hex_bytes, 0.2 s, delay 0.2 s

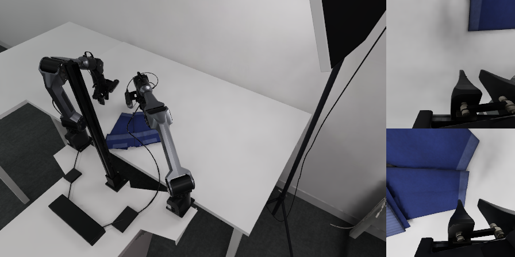R -247 956 1061, -8 96 27, -24 -28 93, 39. L -458 933 1086, -1 100 -2, -26 -2 -96, 36. Camera 1002, 1 73 69, 100 -1 0

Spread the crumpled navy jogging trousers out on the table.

7CA7F88A080B7ED82D9E9800800800800800800A23
